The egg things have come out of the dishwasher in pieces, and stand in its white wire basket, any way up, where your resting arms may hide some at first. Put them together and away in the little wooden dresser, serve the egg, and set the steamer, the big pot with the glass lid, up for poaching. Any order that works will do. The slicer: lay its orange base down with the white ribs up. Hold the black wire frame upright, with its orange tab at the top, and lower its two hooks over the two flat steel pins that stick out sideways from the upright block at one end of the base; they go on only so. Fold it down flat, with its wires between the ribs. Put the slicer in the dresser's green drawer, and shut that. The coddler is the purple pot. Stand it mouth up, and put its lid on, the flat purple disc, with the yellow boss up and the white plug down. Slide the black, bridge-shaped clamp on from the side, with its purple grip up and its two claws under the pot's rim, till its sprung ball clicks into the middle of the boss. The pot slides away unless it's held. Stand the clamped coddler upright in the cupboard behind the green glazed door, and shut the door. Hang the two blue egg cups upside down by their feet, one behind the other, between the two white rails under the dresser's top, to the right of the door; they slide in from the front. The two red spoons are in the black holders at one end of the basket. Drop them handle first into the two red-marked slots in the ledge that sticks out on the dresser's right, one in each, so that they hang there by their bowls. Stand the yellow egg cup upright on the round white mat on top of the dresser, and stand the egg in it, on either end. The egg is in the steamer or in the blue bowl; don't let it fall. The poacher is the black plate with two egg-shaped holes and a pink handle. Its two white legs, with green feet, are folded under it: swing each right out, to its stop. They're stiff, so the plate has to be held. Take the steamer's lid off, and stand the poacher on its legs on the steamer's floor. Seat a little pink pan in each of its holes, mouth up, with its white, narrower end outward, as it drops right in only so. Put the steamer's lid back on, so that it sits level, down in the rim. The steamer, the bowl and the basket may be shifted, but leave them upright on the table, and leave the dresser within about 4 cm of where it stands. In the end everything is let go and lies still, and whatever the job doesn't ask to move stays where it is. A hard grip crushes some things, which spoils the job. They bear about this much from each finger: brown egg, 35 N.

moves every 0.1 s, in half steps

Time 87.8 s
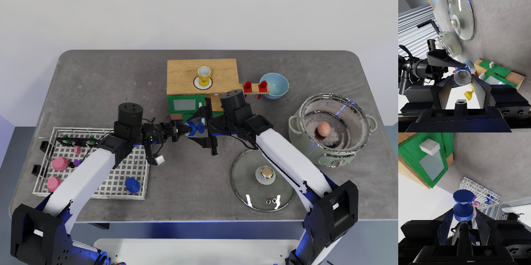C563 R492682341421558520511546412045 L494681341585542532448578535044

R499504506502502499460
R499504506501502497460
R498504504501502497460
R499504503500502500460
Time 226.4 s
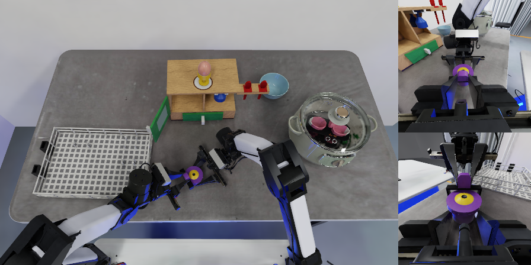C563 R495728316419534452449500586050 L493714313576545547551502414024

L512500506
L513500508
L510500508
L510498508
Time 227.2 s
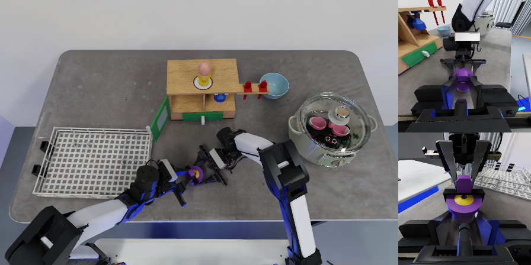C563 R496728316419534452449500586050 L497714316576545547551502414024

L512498506
L511498505
L509496506
L505498504
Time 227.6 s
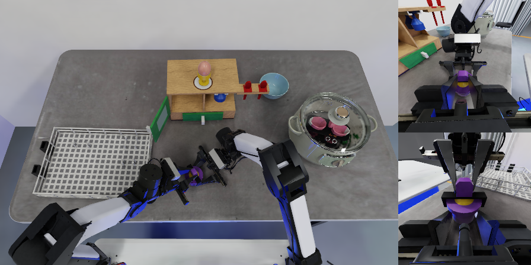C563 R495728316419534452449501586050 L499714317576545547551502414024

L504498502
hold
hold
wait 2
L501498502499502498514
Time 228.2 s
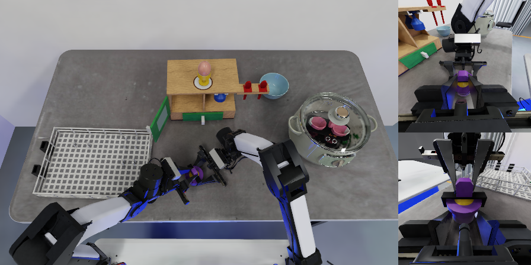C563 R495728316419534452449501586050 L499714317576545547551502414024

L501498502499502498512
L500498500499500498510
L496504498
L496506498
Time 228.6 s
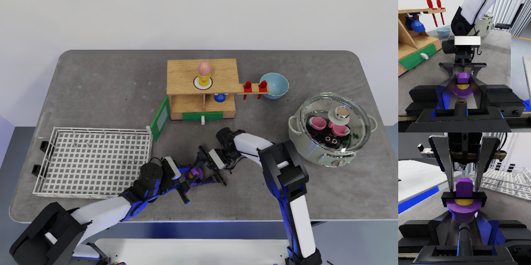C563 R495728316419534452449501586050 L500713318577544546551501414034

L497504499
L497502499506500491500
L497502499512500482500
L501496502517500471500
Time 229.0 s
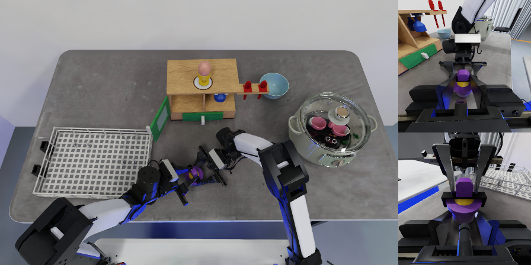C563 R495729316419534452449501586050 L499715317579538548552501414034

L504488502521500466500
L504486502520500469500
L502486503518500473500
L501488502510500483500
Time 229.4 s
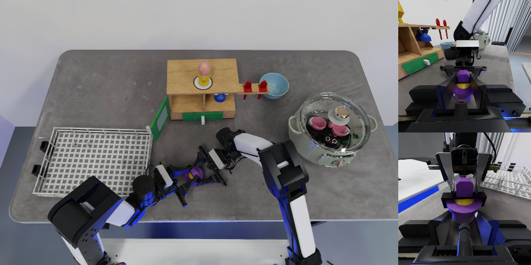C563 R495729316420535452449501586050 L499714318584519551552501415034

L500490500504500492500
L499494498
hold
L499500498500502500466
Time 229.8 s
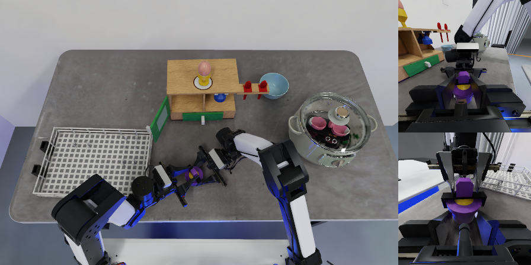C563 R495728316419534452449501586050 L500713318584516551552501415029

L501500497500502500466
L500500500500500500477
L500500500500500500477
L500500500500500500477
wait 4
R502502499502500499521
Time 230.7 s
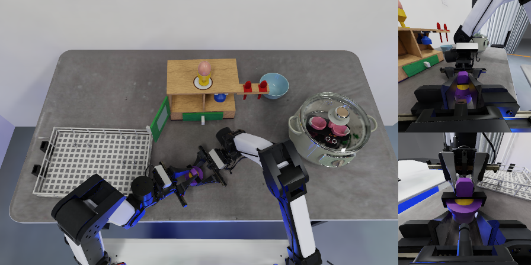C563 R495728316419534452449501586051 L500713318584516551551501414024

R502500499502500499521
R500502500502500499518
hold
hold
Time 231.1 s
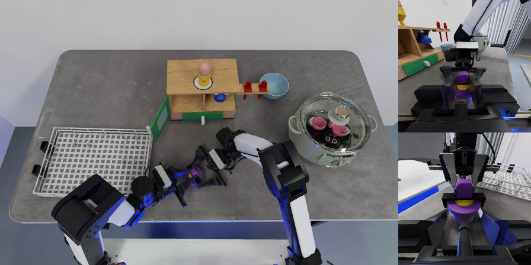C563 R495728316419534452449500586069 L499714317584517551551501414024

hold
hold
R522486511
R543470524
R561454528499502491500 L500484500
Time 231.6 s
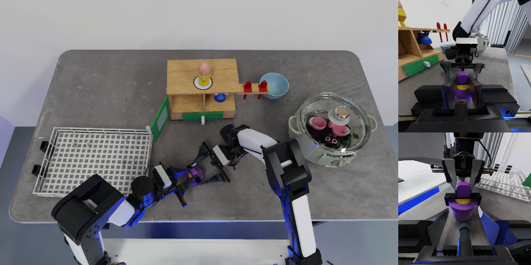C563 R500724319419535453450500586069 L500713318584516551552501414024

R566450522497502485500 L500468500
R561450507493508468500 L504466538497482502490
R557452495491514455500 L508476575493466505490
R555458491491526445500 L504488609489446505490
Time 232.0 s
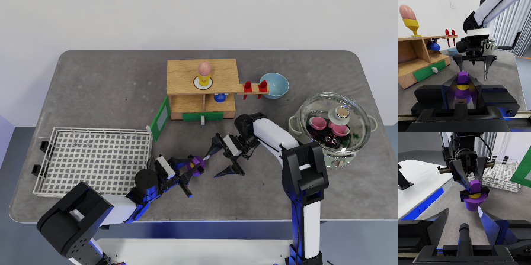C563 R511714321424549457457511589069 L501705327577516562562501422024

R555464491490534444500 L500496624489434505490
R559468498494544446500 L495496623491428504490
R563468503495550447500 L488496613491426504490
R564466505499556452500 L481488593494426502490
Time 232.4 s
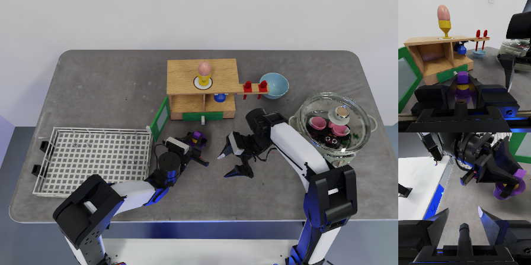C563 R522706319435572475487522597069 L501702349543519588590500456024

R567466505501560456500 L477484579497426502490
R568464507503568462500 L474478561501428502490
R569464508506572467500 L472474548503428501490
R572462509509578474500 L477480526503442501490
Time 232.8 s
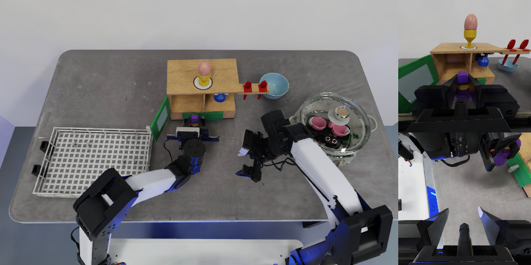C563 R534699319449586501532517593069 L498696361502517599600499499024

R573460508511580478500 L481488511501458502490
R576456508516584484500 L487498502499478503490
R578454507519586489500 L493506500498490504490
R579452506522590497500 L497508499
